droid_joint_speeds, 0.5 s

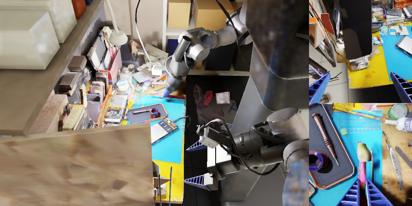R joints -4 -28 28 -116 -7 78 -48, 312 -204 54, 42 -2 -91, -8 -100 -1, 13. L joints -39 72 -115 -141 133 -83 154, 241 223 166, 80 -12 -59, -16 -99 0, 102. Camera 321 572 742, 3 -72 -69, -100 -4 0

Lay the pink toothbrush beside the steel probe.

[0.02, 0.04, 0.04, 0.22, 0.07, -0.21, 0.01, 0.73, 0.00, 0.00, 0.00, 0.00, 0.00, 0.00, 0.00, 0.00]
